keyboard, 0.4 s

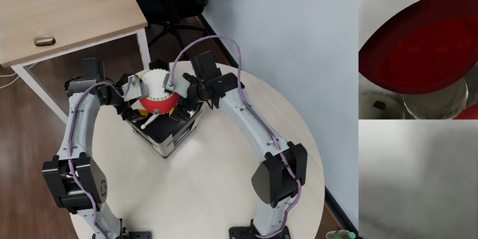R -25 647 452, -62 72 31, 26 -18 95, 94. L -142 649 460, 69 63 37, 21 32 -92, 94. Camera 889, -2 87 50, 100 2 0

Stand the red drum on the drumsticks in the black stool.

R> d14 w1 x1 L> a11 r10 w6 x1
